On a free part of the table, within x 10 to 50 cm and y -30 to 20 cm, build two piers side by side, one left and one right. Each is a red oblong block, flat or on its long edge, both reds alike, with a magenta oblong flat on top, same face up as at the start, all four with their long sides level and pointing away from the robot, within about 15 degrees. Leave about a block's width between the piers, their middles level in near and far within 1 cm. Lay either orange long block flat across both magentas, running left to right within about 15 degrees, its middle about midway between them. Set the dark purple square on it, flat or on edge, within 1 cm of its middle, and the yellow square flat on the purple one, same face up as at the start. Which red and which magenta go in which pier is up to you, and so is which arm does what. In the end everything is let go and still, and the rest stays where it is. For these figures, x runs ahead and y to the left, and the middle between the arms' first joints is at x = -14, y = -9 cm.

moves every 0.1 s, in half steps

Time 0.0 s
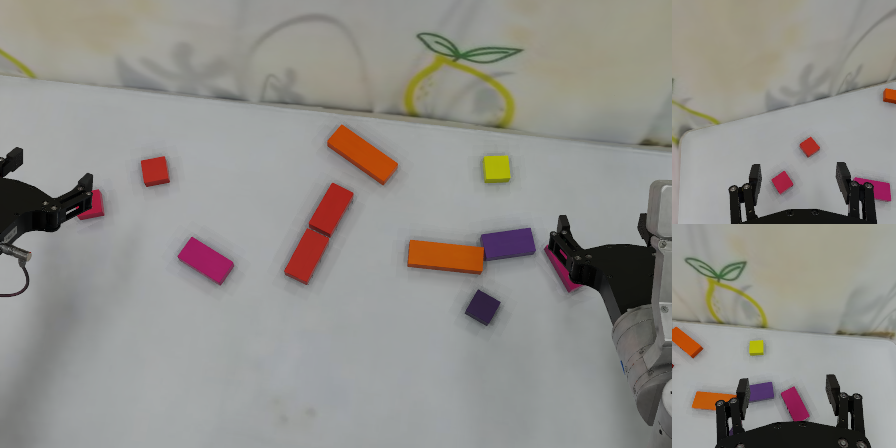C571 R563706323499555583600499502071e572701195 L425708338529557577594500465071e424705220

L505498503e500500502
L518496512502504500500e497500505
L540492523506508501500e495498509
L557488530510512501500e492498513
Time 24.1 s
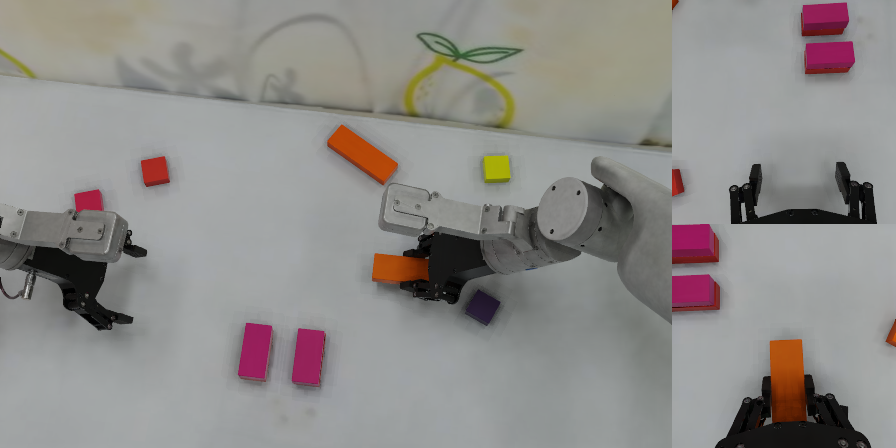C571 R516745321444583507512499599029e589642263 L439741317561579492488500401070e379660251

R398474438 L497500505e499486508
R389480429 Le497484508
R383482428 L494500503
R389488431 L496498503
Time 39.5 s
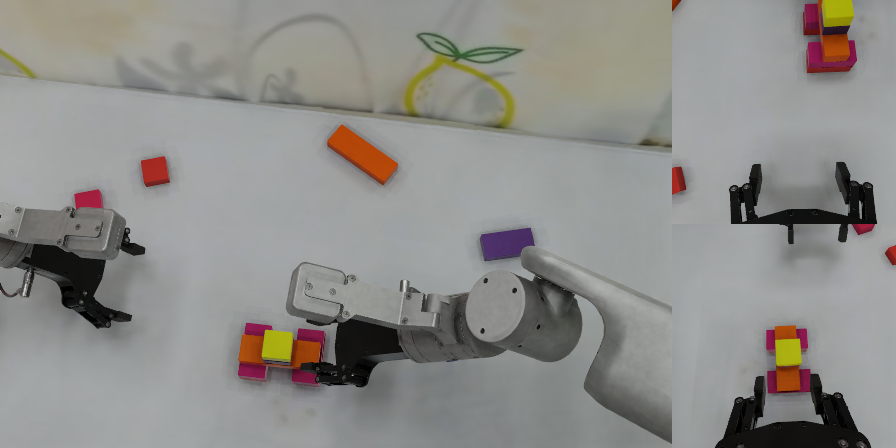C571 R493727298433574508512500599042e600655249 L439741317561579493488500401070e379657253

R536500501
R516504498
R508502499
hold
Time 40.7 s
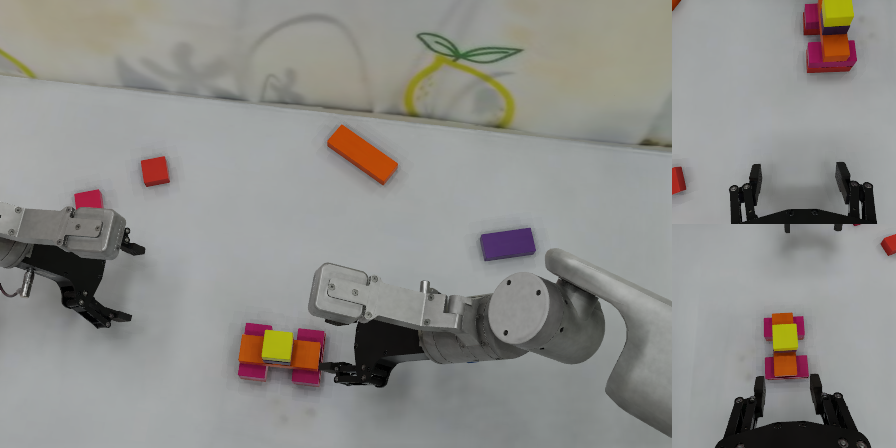C571 R497728298433574508512500599042e602654247 L439741317561579493488500401070e379657253

hold
hold
hold
hold
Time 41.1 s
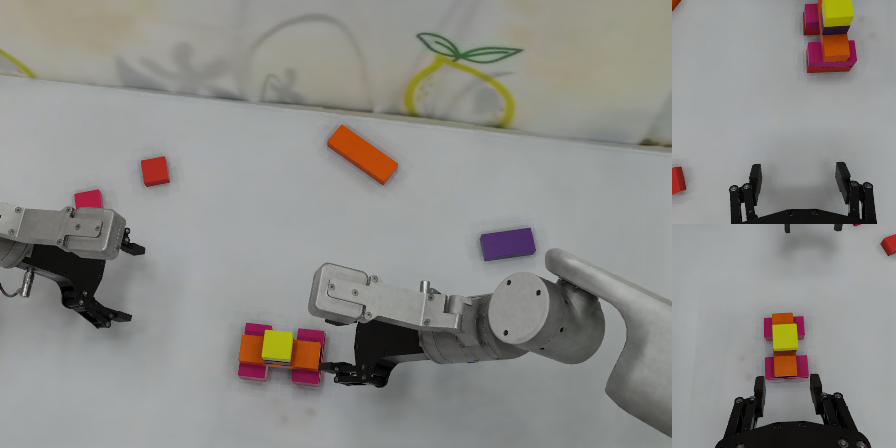C571 R497728298433574508512500599042e602654247 L439741317561579493488500401070e379657253

done
